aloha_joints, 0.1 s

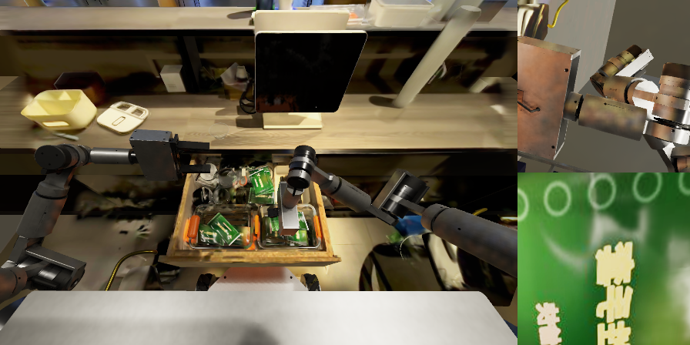R joints 155 -91 -125 -86 40 116 -18, 372 -85 -43, 1 1 -100, 100 0 1, 63. L joints 64 81 -93 -113 -82 65 -52, 478 150 187, 11 -98 -19, 20 -16 97, 72. Base. Head 0 57. Camera 174 -1 585, 54 0 -84, 0 -100 0
[1.115, 1.413, -1.621, -1.968, -1.434, 1.139, -0.915, 1.00, 2.703, -1.588, -2.181, -1.507, 0.692, 2.018, -0.315, 0.88, 0.000, 0.000, 0.000, -0.001, 0.999]

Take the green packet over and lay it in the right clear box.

[1.115, 1.413, -1.621, -1.968, -1.434, 1.139, -0.915, 0.99, 2.655, -1.579, -2.265, -1.402, 0.673, 1.849, -0.343, 0.78, 0.000, 0.000, 0.000, 0.000, 0.998]
